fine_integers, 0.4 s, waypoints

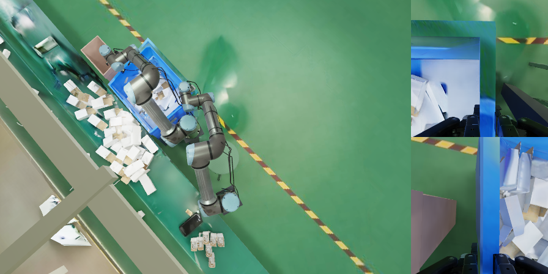R 268 -977 769, -2 3 -100, -44 90 4, 20. L -75 -512 765, 1 -3 -100, -26 97 -4, 20. Camera 91 120 2566, -9 -17 -98, -88 47 0
26843,-97659,76896,7011,-30455,-579,1970,-7494,-51152,76479,-4072,31056,-543,2048

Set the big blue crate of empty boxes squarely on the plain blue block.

26656,-98013,76496,7016,-30469,-518,0,-7765,-51235,76079,-4072,31065,-532,31
